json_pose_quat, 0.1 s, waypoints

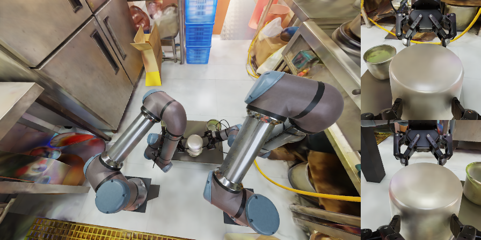R 374 -109 287, -13 75 -65, 98 17 0, 76. L 352 9 286, 14 -74 -65, -98 -18 0, 74. Camera 61 -18 1204, 48 10 -87, 9 -99 -6
{"right": {"position": [0.374, -0.109, 0.287], "rotation": [0.323, -0.583, -0.694, -0.271], "gripper": 0.076}, "left": {"position": [0.352, 0.009, 0.286], "rotation": [0.265, 0.699, -0.581, 0.321], "gripper": 0.074}}

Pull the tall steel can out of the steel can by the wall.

{"right": {"position": [0.374, -0.109, 0.377], "rotation": [0.322, -0.585, -0.693, -0.272], "gripper": 0.073}, "left": {"position": [0.352, 0.009, 0.376], "rotation": [0.268, 0.694, -0.583, 0.325], "gripper": 0.073}}
